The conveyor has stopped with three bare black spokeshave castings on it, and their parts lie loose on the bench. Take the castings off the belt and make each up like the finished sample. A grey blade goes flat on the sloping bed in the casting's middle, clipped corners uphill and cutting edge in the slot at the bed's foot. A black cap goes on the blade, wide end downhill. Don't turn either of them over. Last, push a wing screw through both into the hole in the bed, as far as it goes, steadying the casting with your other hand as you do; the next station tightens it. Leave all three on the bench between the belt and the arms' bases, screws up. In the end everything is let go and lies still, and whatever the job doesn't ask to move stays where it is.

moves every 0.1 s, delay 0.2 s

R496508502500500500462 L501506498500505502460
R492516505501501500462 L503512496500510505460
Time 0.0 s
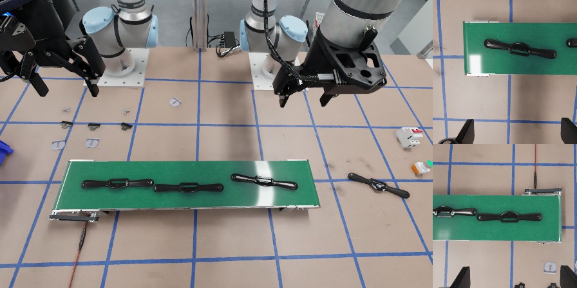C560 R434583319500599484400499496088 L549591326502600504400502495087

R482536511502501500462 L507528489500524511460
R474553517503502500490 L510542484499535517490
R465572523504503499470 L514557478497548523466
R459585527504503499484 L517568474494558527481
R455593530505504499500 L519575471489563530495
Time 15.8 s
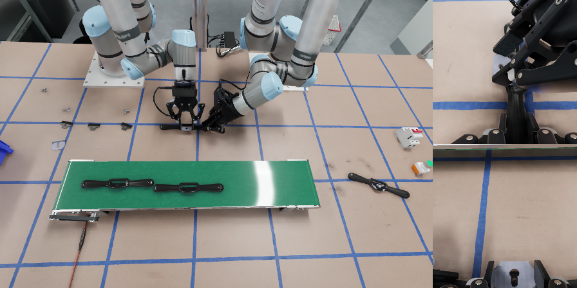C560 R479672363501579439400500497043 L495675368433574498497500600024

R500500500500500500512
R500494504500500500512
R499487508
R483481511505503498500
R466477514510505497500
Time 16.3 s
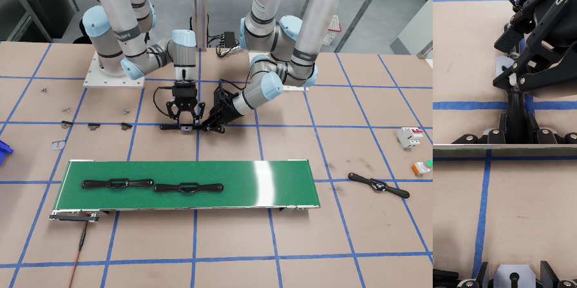C560 R479672363501580439400500497055 L495675368433574498497500600024

R440482511519510494500
R419488507525514493500
R404494505530517492500
R395498503533519492500
R393501503534520493500
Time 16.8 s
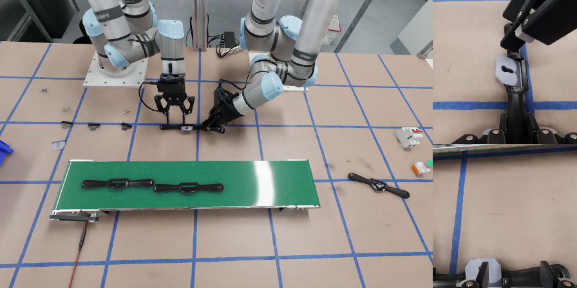C560 R469667365501585448400503503055 L495675368433574498497500600024

R392504503534521493500
R402505504531520495500
R413505502527518496500
R432504502521514497500
R449503501516511498500
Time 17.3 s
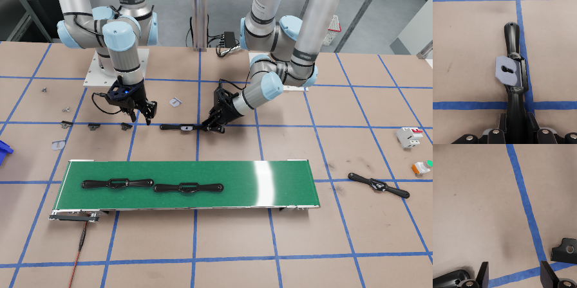C560 R438668365499598480403504524055 L495675368433574498497500600024

R467502501510507499500
R480501500506504499500
R490500500504502500500
R495500500
R498500500
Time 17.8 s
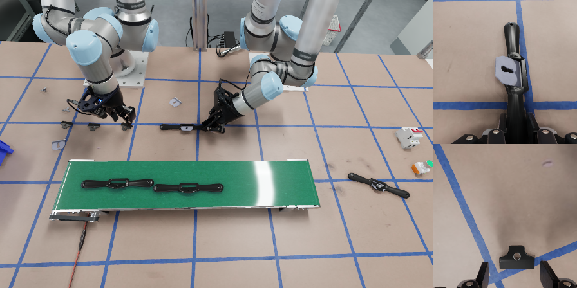C560 R420669366500600499407500537055 L495675368433574498497500600024

hold
hold
hold
hold
hold
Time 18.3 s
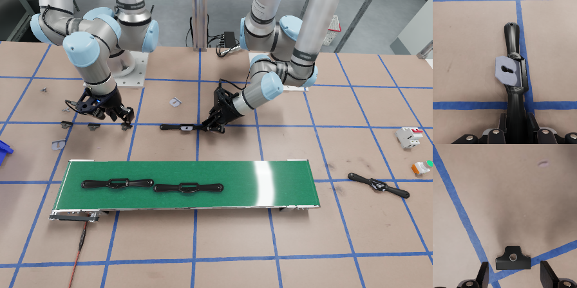C560 R419669366500600501407499537055 L495675368433574498497500600024

R500506500
R500513500499499500500
R500521500
R500527501500498500500
R500525501
R500521501
R500514501
R500508501
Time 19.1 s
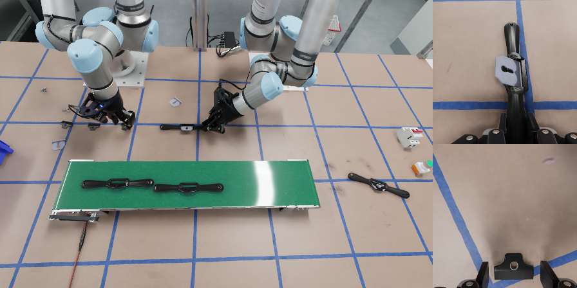C560 R419675366500600500407499536055 L495675368433574498497500600024

R500504500
R500502500
hold
hold
hold
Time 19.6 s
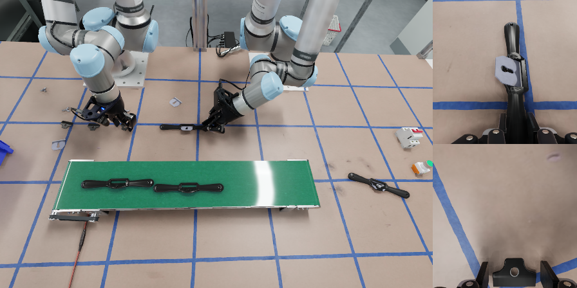C560 R419677366500600501407499536055 L495675368433574498497500600024

hold
hold
R500500500500500500460
R500500500500500500460
R500500500500500500460
hold
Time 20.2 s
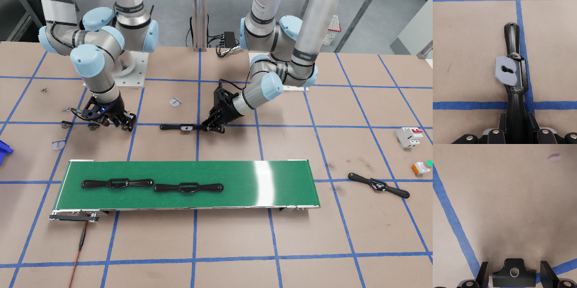C560 R419677366500600501407499536055 L495675368433574498497500600024

R501491500499500500460
R502483501499500500460
R520475504493496500460
R537470507488493500460
R557472511482489500490
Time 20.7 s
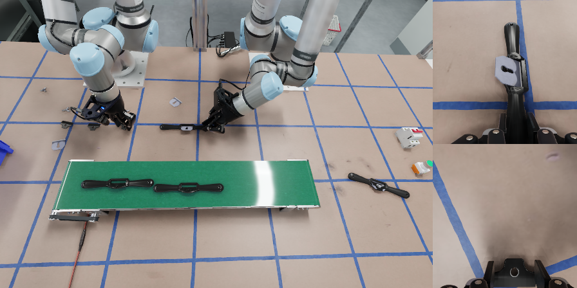C560 R419676366500600500407500536043 L495675368433574498497500600024

R570475515478487500490
R579481517475485501490
R583486519474485502490
R585490519473485503490
R586492520473485504490
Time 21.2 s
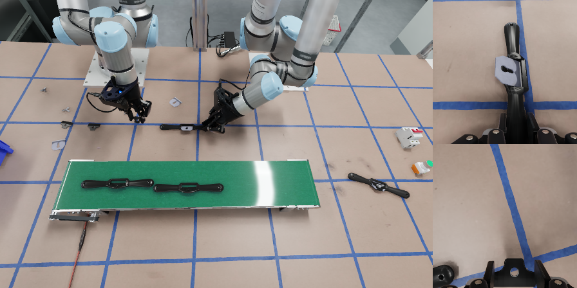C560 R435668369500598482403504525043 L495675368433574498497500600024

R586492520473485504490
R586492521473485505490
R579492519475487505490
R572491517477488505490
R557493514482491504490
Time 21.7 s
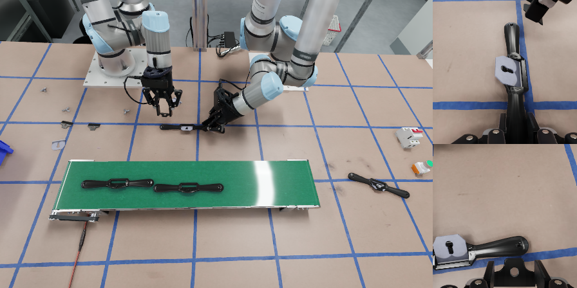C560 R461666374500590456400504508043 L495675368433574498497500600024

R544494511486493503490
R529496507491495502490
R517498504495497501490
R510499502497499501490
R505499501
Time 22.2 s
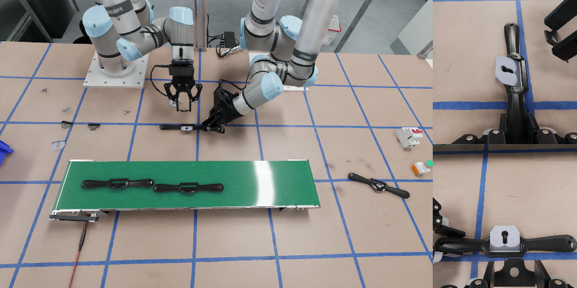C560 R476664378501581441400500499043 L495675368433574498497500600024

R503500500
R502500500
hold
hold
hold
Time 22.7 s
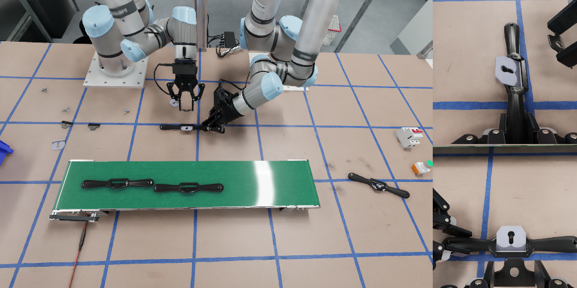C560 R478664378501579439400499498043 L495675368433574498497500600024

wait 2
R500502496500499498490
R500504492501498497490
R500509483501496494490
R500514476501494492490
R501518471500493491490
R501521468500493490490
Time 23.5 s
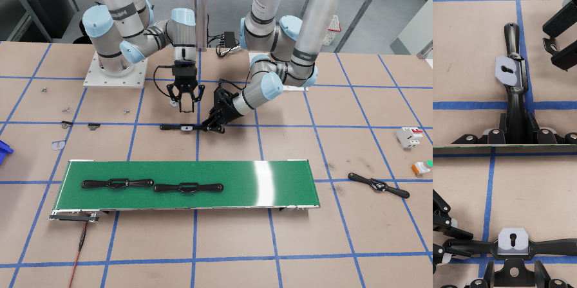C560 R479665377504579439400502496043 L495675368433574498497500600024

R501520472500494492490
R500520477500496494490
R499515485500498497490
R499511490
R498507494500501502490
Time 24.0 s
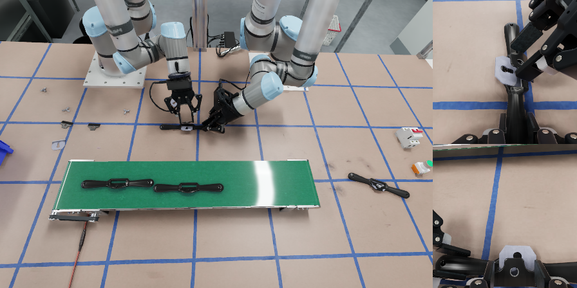C560 R479670369514579440401510490043 L495675368433574498497500600024

R497504496500503504490
R498503496500505506490
R498503497500506508490
R499503497499507508490
R501502498499506508490
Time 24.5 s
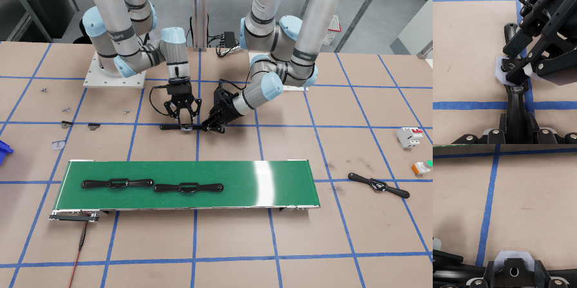C560 R478673366511579440401508492043 L495675368433574498497500600024

R501501498499505506490
R501501499500503504490
hold
hold
hold
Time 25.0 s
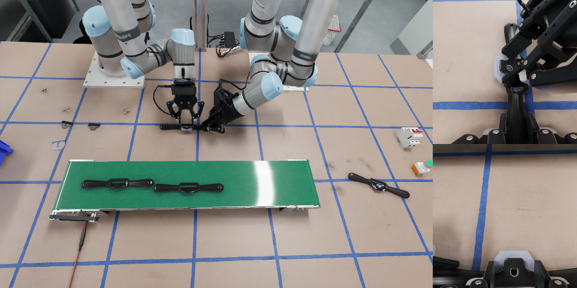C560 R479673365503579439400501497043 L495675368433574498497500600024

hold
hold
hold
hold
R500500500500500500514
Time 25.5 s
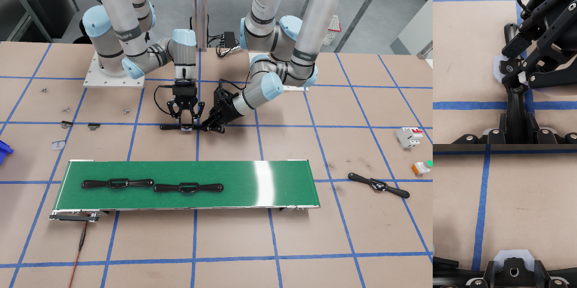C560 R479674365501580440400500498043 L495675368433574498497500600024

R500500500500500500512
R500500500500500500512
R500500500500500500512
R500494504500500500512
R499487508
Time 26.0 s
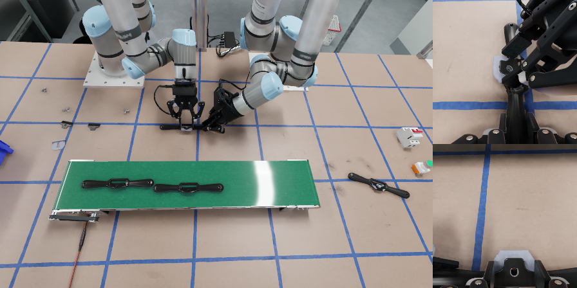C560 R479674365501580440400500498049 L495675368433574498497500600024

R489481515503489508500
R479477521505478516500
R466481522509462526500
R455486522512449534500
R448492521514439538500
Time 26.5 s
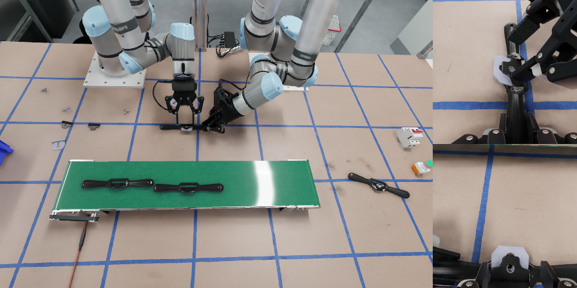C560 R478670368502580440400497494055 L495675368433574498497500600024

R443496521515432540500
R441498521516428539500
R438500521517424538500
R436500522518419536500
R434501523519415535500
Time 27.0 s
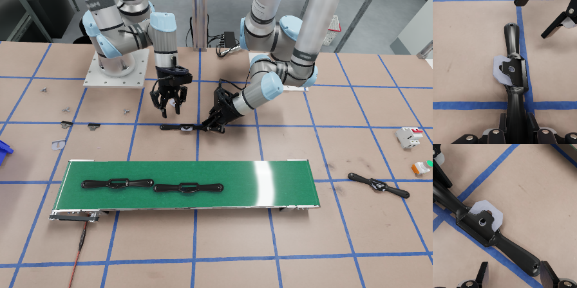C560 R463666374501588453429468437055 L495675368433574498497500600024

R431502524519410533500
R428502525520405531500
R425503526521400528500
R422504528522394526500
R420505529523389523500
